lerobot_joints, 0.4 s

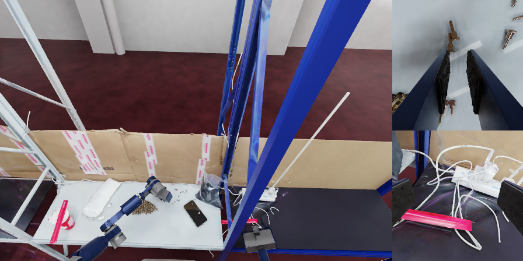R joints -138 69 119 -144 33 34 -15, 388 -400 127, 93 -1 -37, 10 -96 27, 86. L joints -132 -100 136 -62 -22 89 -20, 542 134 36, 13 -10 -99, -44 -90 4, 16. Camera -43 -56 1281, 70 -1 -71, 1 -100 2
{"right_j1.pos": -137.9, "right_j2.pos": 69.5, "right_j3.pos": 119.5, "right_j4.pos": -144.4, "right_j5.pos": 33.0, "right_j6.pos": 33.6, "right_j7.pos": -14.6, "right_grip.pos": 100, "left_j1.pos": -131.6, "left_j2.pos": -100.4, "left_j3.pos": 136.3, "left_j4.pos": -61.9, "left_j5.pos": -21.8, "left_j6.pos": 88.9, "left_j7.pos": -19.9, "left_grip.pos": 19}

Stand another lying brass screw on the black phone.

{"right_j1.pos": -137.9, "right_j2.pos": 69.5, "right_j3.pos": 119.5, "right_j4.pos": -144.4, "right_j5.pos": 33.0, "right_j6.pos": 33.6, "right_j7.pos": -14.6, "right_grip.pos": 100, "left_j1.pos": -139.7, "left_j2.pos": -107.4, "left_j3.pos": 135.5, "left_j4.pos": -40.7, "left_j5.pos": -23.1, "left_j6.pos": 86.7, "left_j7.pos": -18.0, "left_grip.pos": 18}
